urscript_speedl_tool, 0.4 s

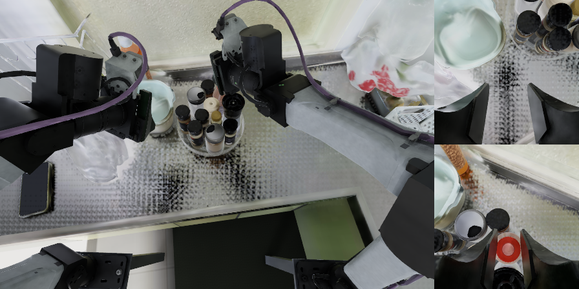R 7 443 405, -51 42 75, 83 1 56, 29. L -171 427 259, 31 71 64, 90 -1 -44, 49. Camera 618, 0 91 42, 100 0 0

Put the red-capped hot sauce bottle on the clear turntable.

speedl(in_tool([-0.004, 0.001, 0.000, 0.00, 0.00, -0.01]), a=5) # right
rq_move(120) # right
speedl(in_tool([0.000, 0.000, 0.000, 0.00, 0.00, 0.00]), a=5) # left
rq_move(112) # left
